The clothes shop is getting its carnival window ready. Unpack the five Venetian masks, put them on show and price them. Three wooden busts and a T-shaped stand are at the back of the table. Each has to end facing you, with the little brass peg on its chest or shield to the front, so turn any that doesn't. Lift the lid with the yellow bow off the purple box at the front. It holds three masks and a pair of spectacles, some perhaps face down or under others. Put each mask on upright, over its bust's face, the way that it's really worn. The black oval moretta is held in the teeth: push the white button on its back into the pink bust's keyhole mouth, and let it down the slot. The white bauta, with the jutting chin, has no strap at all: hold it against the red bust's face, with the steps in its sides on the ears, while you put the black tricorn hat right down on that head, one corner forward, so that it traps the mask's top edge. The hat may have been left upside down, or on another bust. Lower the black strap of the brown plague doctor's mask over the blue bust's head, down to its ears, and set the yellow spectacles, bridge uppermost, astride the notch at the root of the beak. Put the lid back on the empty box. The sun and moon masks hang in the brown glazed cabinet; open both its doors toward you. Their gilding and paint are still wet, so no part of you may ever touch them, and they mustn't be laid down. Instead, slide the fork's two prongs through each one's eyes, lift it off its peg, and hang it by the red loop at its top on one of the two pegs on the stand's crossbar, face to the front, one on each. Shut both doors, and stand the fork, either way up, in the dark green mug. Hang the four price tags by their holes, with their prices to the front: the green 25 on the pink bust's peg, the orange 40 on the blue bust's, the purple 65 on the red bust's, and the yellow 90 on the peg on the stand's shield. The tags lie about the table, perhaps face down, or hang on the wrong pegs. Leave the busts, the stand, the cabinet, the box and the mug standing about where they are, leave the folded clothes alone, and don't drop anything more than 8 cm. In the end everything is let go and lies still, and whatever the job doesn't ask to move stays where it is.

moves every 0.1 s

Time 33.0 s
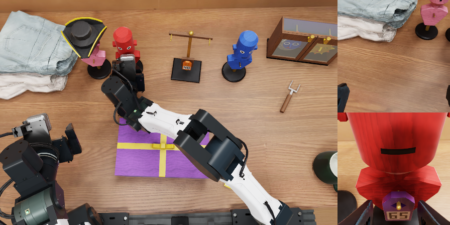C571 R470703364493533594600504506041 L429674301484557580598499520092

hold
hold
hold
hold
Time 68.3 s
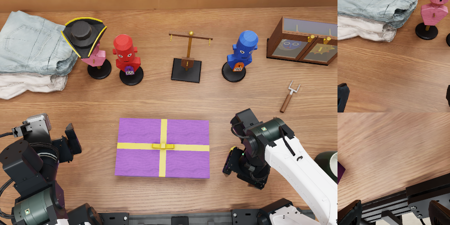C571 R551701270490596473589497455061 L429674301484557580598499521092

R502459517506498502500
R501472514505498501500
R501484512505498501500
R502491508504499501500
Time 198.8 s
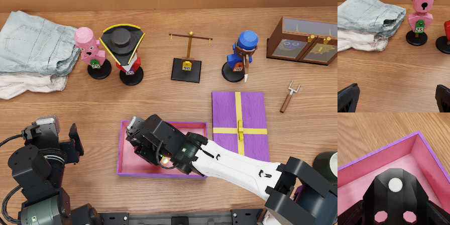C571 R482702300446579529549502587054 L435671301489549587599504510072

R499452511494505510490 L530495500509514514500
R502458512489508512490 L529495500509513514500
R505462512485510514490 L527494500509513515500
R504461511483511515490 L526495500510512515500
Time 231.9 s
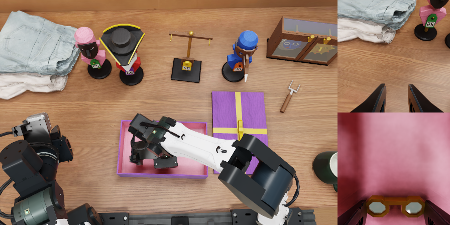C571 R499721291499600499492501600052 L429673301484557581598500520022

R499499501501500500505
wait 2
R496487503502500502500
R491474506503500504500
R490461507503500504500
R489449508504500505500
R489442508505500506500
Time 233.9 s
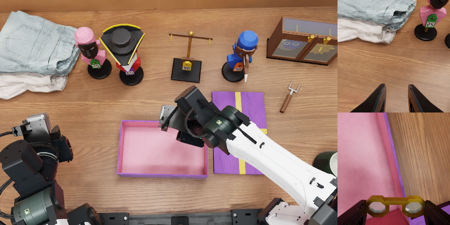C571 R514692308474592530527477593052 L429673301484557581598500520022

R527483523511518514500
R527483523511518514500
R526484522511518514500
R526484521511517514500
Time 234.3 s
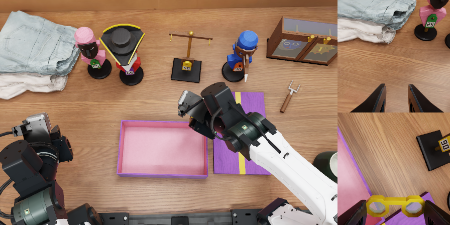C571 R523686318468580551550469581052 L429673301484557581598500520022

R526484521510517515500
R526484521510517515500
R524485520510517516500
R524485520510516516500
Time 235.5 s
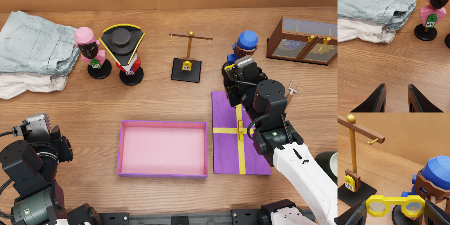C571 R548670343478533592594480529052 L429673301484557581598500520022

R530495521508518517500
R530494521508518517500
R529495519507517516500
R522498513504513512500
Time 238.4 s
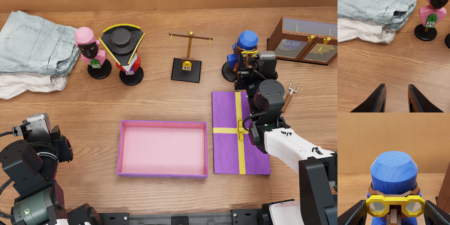C571 R561676355499516599600501501052 L429673301484557581598500520022

R498501500
R498500500
R498500500
R498500500
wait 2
R499504501
R498507502
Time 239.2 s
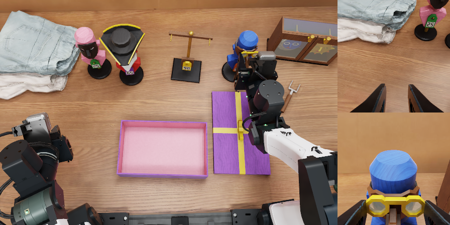C571 R561676355499515599600501501052 L429673301484557581598500520022

R498506501
R498507500
R498506500
R497508500
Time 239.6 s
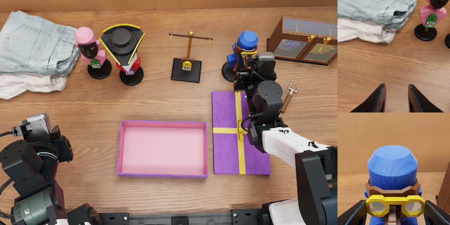C571 R561678355499515599600501501052 L429673301484557581598500520022

R497509500
R497507500
R498509500
R498509499
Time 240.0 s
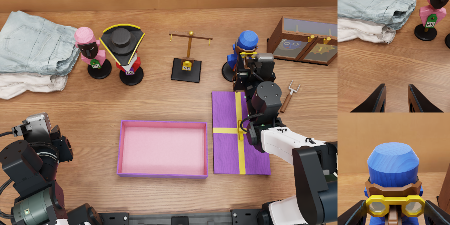C571 R561679356499514599600501501052 L429673301484557581598500520022

R498508499
R498508499
R498508499
R498508499
R498508499
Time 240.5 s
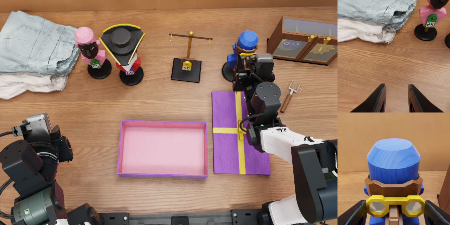C571 R561680356499515599600501501052 L429673301484557581598500520022

R498504499
hold
hold
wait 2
R499500500499500500515
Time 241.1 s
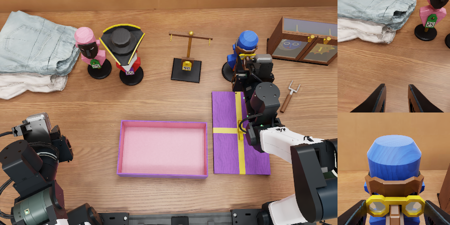C571 R561681356499516599600501501055 L429673301484557581598500520022

R499501499499500500515
R500498500501500500509
R501495500
R501496501
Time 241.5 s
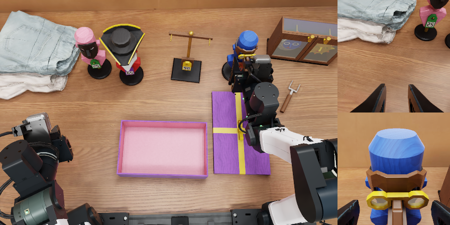C571 R560682355499517599600501501066 L429673301484557581598500520022

R501496501
R501496501
R501498501
R501498500
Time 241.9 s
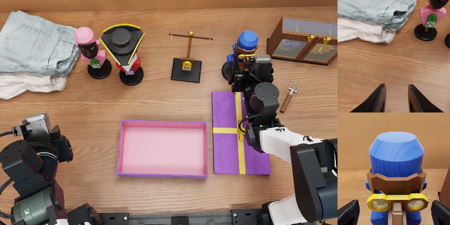C571 R560681356499516599600501501066 L429673301484557581598500520022

hold
hold
hold
R501495490
R501490480501501500500
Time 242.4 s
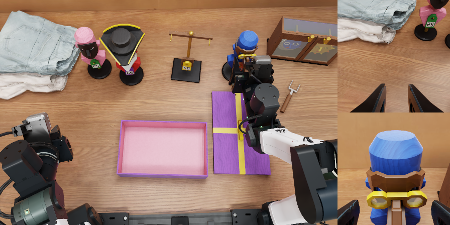C571 R561681354499516599600501501066 L429673301484557581598500520022

R501487467
R499489461500500501500
R499499464495500501500
R499505470493500501500
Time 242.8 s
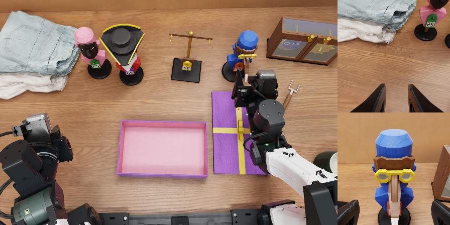C571 R561679342500519598600501500066 L429673301484557581598500520022

R499511469489501501500
R499517465485501501500
R499511473489501501500
R499508474490501502500
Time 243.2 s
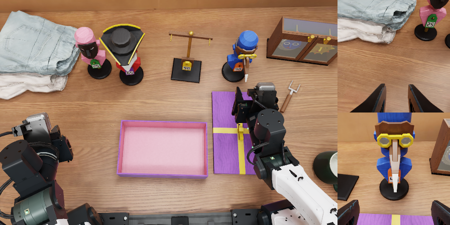C571 R561685331500535594600500500066 L429673301484557581598500520022

R499515470486502501500
R499513472488502501500
R500511471489502502500
R500515467486502502500
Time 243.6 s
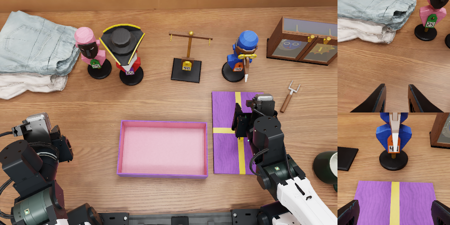C571 R561691320501551586600500499066 L429673301484557581598500520022

R500512471488502502500
R499510471488502502500
R499512468486502502500
R498506474489502502500
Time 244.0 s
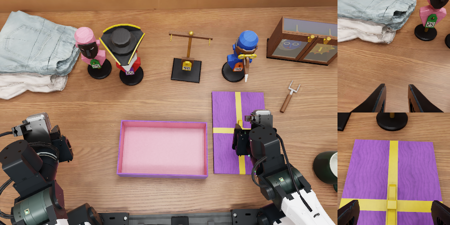C571 R561699307502568574600498498066 L429673301484557581598500520022

R497500481493503503495
R497498483493503503495
R498501489494503503490
R497502497496503503492
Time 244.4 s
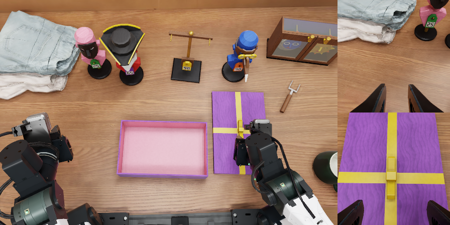C571 R561703300503575566600499496057 L429673301484557581598500520022

R497499501498502503500
R497503505
R497503508
R497506508
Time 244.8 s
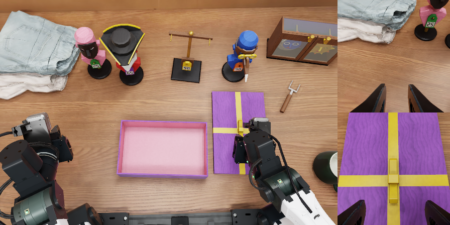C571 R560704302503575566600501495055 L429673301484557581598500520022

R498508505
R499510503
R500511502497498500500
R500511502497498499500
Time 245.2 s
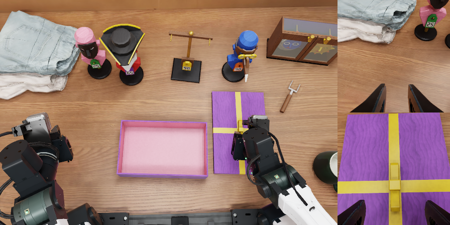C571 R560706304503575566600502494055 L429673301484557581598500520022

R500510502498498499500
R500508500498498499500
R501506498498498500500
R500503499
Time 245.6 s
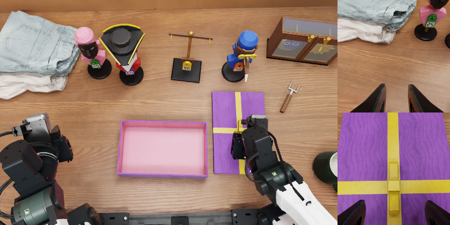C571 R561708305503576565600501494055 L429673301484557581598500520022

R499502499
R499502498
R499502499
R499502499
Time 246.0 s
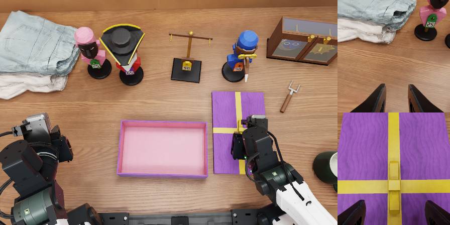C571 R560708305502576565600501495055 L429673301484557581598500520022

hold
hold
hold
hold
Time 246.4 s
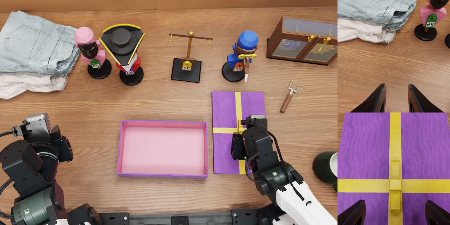C571 R560708304502577564600501496055 L429673301484557581598500520022

R501505503
R501509507
R501512508
R500514507
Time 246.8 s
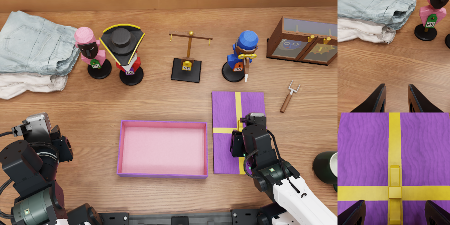C571 R560711307502576565600501495055 L429673301484557581598500520022

R500512507
R500510507
R500509505
R500506502
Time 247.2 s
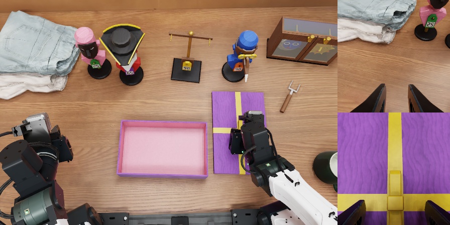C571 R560714310502576564600501496055 L429673301484557581598500520022

R500505503
R500505504
R500507505
R500506504
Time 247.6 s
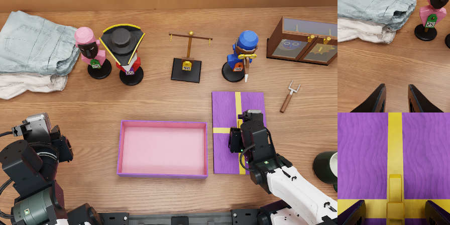C571 R560716311502576565600501496055 L429673301484557581598500520022

R500504502
R500502501
hold
hold
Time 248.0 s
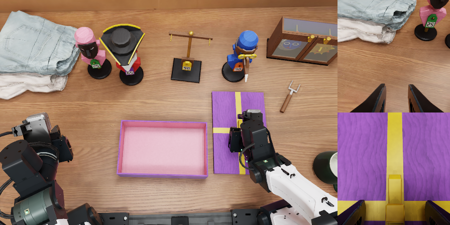C571 R561717311502577564600501496055 L429673301484557581598500520022

hold
R499500501500499499460
R499500500500500499460
R499499501500500499467
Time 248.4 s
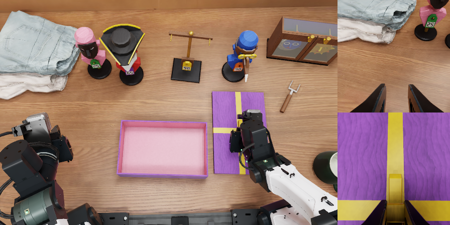C571 R561717311502577564600501496016 L429673301484557581598500520022

R500499501500500500484
R501499501500500500484
R500499501500500500484
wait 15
R498488506502500500490
R496476511504500501490
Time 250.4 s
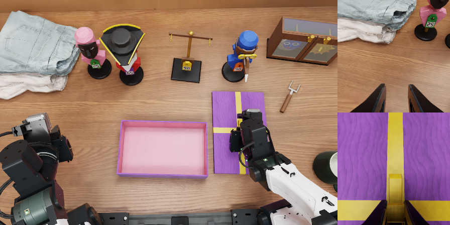C571 R561716311502578563600500496016 L429673301484557581598500520022

R497469512505500501490
R497464512506500502490
R498458509506500502490
R499453506505500502490
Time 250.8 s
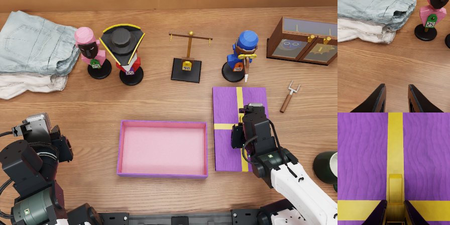C571 R560707312502578562600500497016 L429673301484557581598500520022

R499449505506500502490
R498448506506500502490
R493459498505497501490
R488468491504494501490
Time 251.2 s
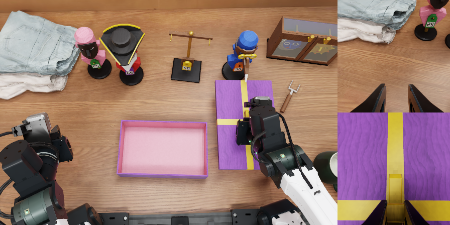C571 R560695311501578563600500498016 L429673301484557581598500520022

R487482484503493500490
R487490482502492499490
R485494477502490499490
R482498472501488499490
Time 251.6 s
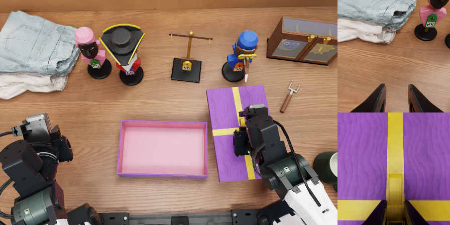C571 R556692305496578562600499507016 L429673301484557581598500520022

R478500468501485498490
R477504466499484497490
R483506473499488497490
R482505476500488498490
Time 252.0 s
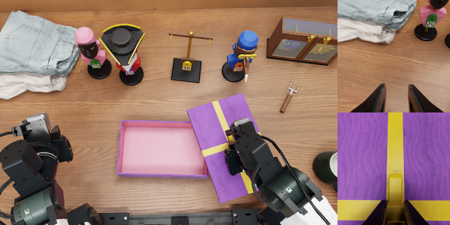C571 R546690293483579559595498531016 L429673301484557581598500520022

R478504475500486498490
R485505482500490498490
R483503485501489499490
R479501485501486499490
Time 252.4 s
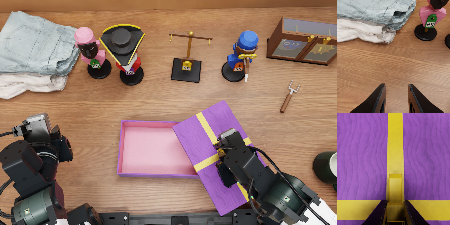C571 R539690288476580555589497545016 L429673301484557581598500520022

R471500484501481499490
R468498486501479499490
R464496488502477499490
R461492489502475501490
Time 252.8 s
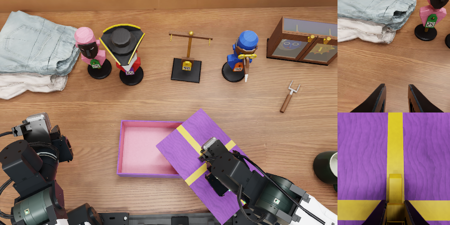C571 R529691282466582547576494565016 L429673301484557581598500520022

R460489489502474502490
R460490489502474501490
R459490492502473502490
R459490495502473502490
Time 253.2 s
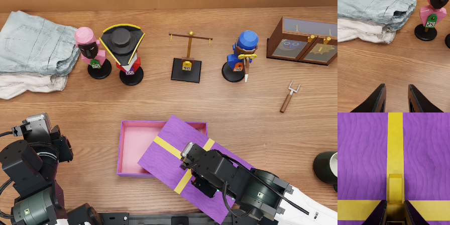C571 R519691280458583538559493580016 L429673301484557581598500520022

R459489499502473502490
R459489503502472503490
R459489509503471503490
R459489514503471504490
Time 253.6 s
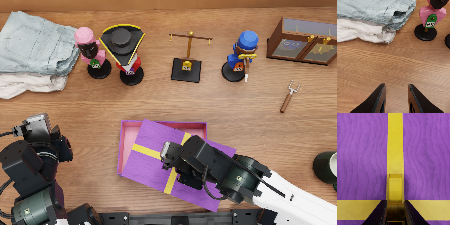C571 R506690283450583524533492594016 L429673301484557581598500520022

R463489516503474504490
R467489516503476505490
R478490509502483505490
R482495509502486506490
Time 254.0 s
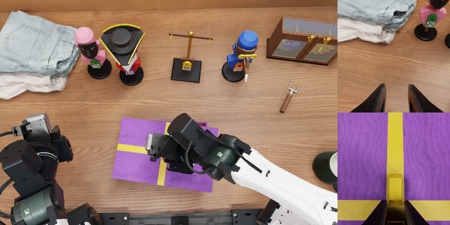C571 R498690288446583515514492599016 L429673301484557581598500520022

R484498509501488506490
R485500510501491505490
R489501506500493505490
R491500503500495505490
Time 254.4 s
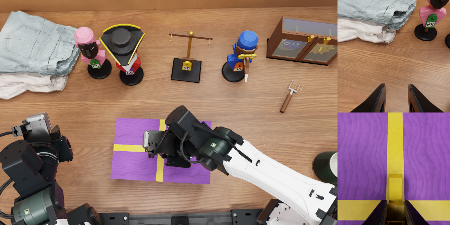C571 R496692291444582511507492599016 L429673301484557581598500520022

R493501503500496505490
R495503502500497504490
R496505501499498504490
R498508499498498503490
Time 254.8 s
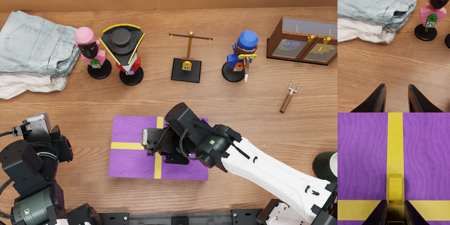C571 R494692293442580511505490599016 L429673301484557581598500520022

R500510498498498502490
R501510496497499501490
R502509495497499501490
R502508494497499501490
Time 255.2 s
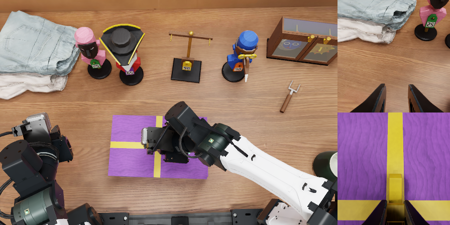C571 R494693293441580510505490599016 L429673301484557581598500520022

R502508495
R502508494
R502507495
R502506495
R500502497
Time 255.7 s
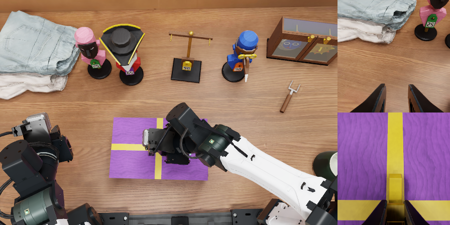C571 R494695292441580508504492600016 L429673301484557581598500520022

R500501498
hold
hold
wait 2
R500502501
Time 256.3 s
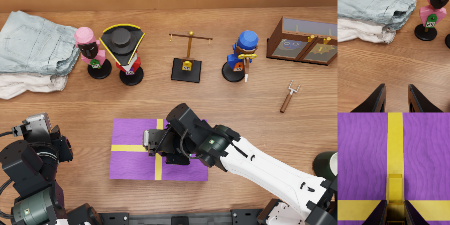C571 R494695292440580508504493600016 L429673301484557581598500520022

R501505502
R502508502
R503508501
R502505500
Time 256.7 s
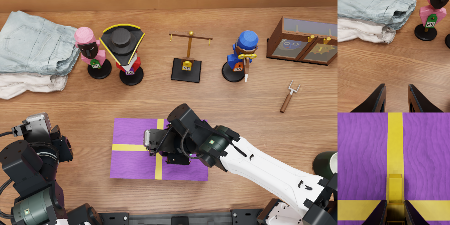C571 R495697292440580508504493600016 L429673301484557581598500520022

R501502501
hold
hold
R501505502
R501509502
